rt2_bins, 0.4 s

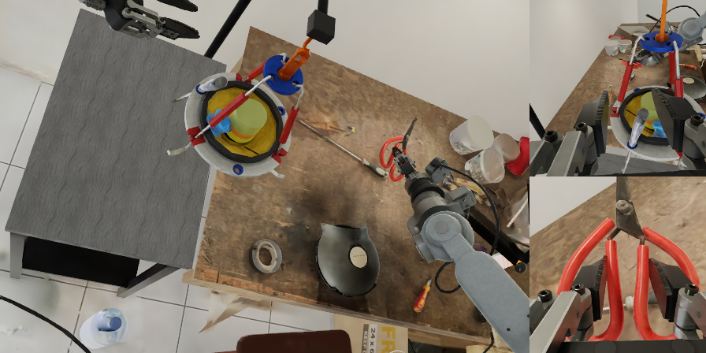R 631 -472 110, 81 -7 -58, -34 -87 -37, 36. L 518 140 411, 25 -92 -29, -97 -25 -1, 36. Camera 82 235 926, 40 -37 -84, 11 -89 44

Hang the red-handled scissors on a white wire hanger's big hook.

0 108 162 133 158 137 97 255 128 128 128 128 128 128 163
